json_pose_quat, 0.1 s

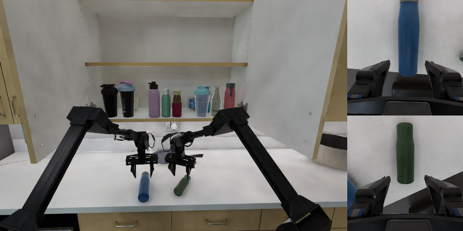R 526 -82 100, 21 -13 -97, -47 -88 1, 67. L 529 106 110, 17 0 -98, 3 -100 1, 68. Camera -286 13 627, 96 -7 -25, -7 -100 0
{"right": {"position": [0.526, -0.082, 0.100], "rotation": [0.037, 0.963, -0.239, 0.120], "gripper": 0.067}, "left": {"position": [0.529, 0.106, 0.110], "rotation": [0.002, 0.996, 0.017, 0.087], "gripper": 0.068}}

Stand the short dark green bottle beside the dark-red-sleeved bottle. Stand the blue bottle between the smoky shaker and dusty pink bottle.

{"right": {"position": [0.536, -0.083, 0.085], "rotation": [0.037, 0.962, -0.242, 0.118], "gripper": 0.061}, "left": {"position": [0.529, 0.105, 0.095], "rotation": [0.004, 0.996, 0.018, 0.090]}}
